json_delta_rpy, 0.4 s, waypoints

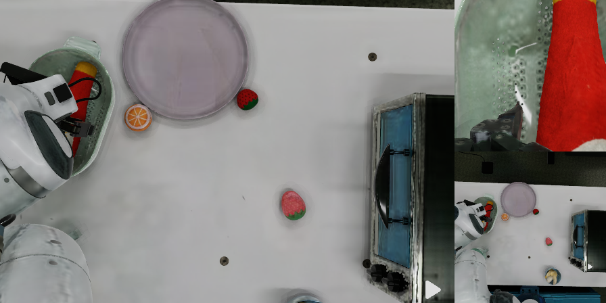R 611 336 40, 10 -3 -99, -31 -95 0, 83. Camera 503 21 1061, 4 -2 -100, 2 -100 2

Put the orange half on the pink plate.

{"arm": {"position": {"x": -1.5, "y": -7.5, "z": 78.8}, "rotation": {"roll": 1.1, "pitch": 1.6, "yaw": -3.4}}}
